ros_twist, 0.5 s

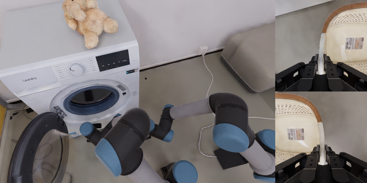R 294 368 209, 3 13 -99, -26 -96 -13, 10. L 369 651 209, -1 -4 -100, -25 -97 4, 11. Camera -1 486 1371, 50 -16 -85, -31 -95 0

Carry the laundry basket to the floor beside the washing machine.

right_twist: {linear: {x: 0.004, y: -0.052, z: 0.009}, angular: {x: 0.00, y: 0.00, z: 0.00}}
right_gripper: {position: 0.000}
left_twist: {linear: {x: 0.004, y: -0.053, z: 0.008}, angular: {x: 0.00, y: 0.00, z: 0.00}}
left_gripper: {position: 0.000}
